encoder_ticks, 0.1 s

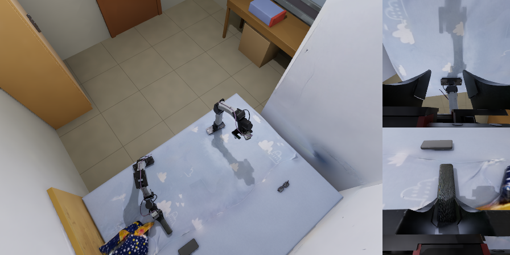R joints -13 130 55 61 -21 -6, 528 -459 26, 96 16 -23, 16 -99 1, 37. L joints 11 85 109 -86 6 10, 275 443 321, 48 -1 -88, 0 -100 1, 87. Camera 731 -286 2039, -38 21 -90, 48 88 0
1904,3529,2672,2746,1804,1981,37,2175,3012,3291,1067,2113,2156,87

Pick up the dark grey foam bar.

1910,3497,2680,2700,1809,1985,0,2175,3012,3291,1067,2113,2156,87
